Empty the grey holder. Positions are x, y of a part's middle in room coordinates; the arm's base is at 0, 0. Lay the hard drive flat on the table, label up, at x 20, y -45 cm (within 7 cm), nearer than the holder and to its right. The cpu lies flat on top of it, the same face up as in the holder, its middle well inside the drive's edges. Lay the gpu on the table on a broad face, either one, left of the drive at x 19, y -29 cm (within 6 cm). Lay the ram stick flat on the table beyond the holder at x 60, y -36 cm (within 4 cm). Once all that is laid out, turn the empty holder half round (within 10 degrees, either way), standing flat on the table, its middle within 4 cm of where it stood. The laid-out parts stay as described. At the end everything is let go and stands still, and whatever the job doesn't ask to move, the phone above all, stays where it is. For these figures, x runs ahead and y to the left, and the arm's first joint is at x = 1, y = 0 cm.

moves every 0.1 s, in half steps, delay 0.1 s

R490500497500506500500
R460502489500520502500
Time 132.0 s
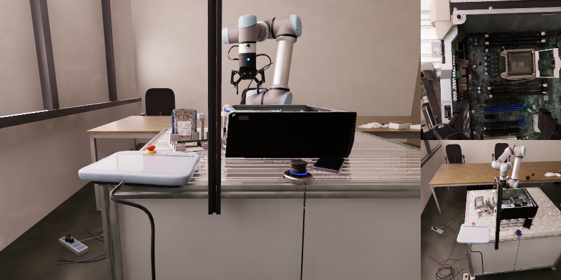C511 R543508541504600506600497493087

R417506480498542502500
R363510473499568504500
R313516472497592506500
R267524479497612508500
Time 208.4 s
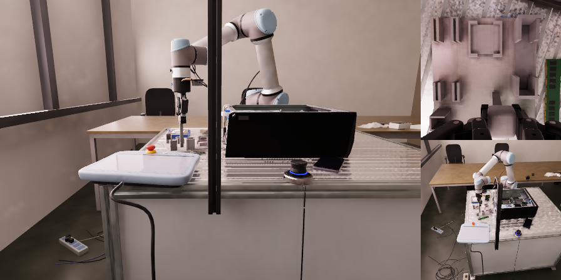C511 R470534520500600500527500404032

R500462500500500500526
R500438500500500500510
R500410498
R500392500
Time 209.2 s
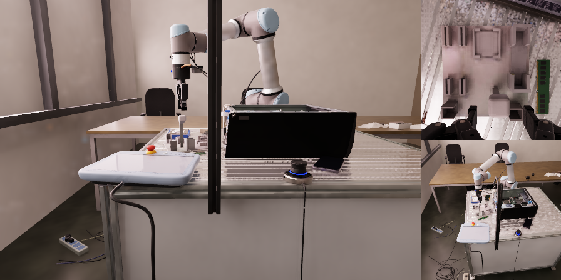C511 R471520520500600501527501404058

R500472500
R500484498
R500490498
R500496498
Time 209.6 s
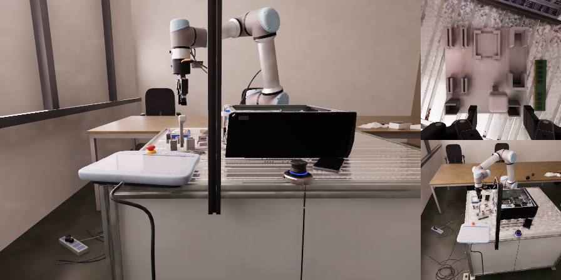C511 R471516520500600501527501404058

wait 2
R500504500
R500504500
R500504500
R500504500
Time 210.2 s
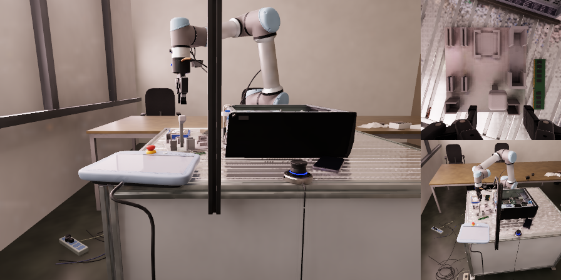C511 R470515519500600500527500404058

hold
hold
hold
hold
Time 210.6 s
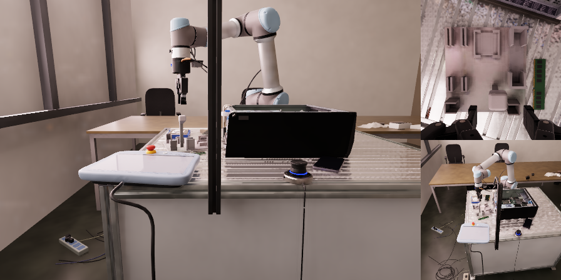C511 R470516519500600500527500404058

hold
hold
hold
hold
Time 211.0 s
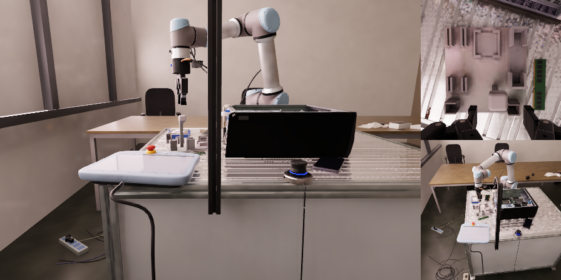C511 R470516519500600500527501404058

hold
hold
hold
hold
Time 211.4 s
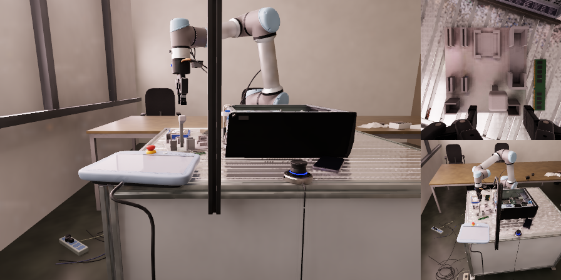C511 R471516520500600501527501404058

done
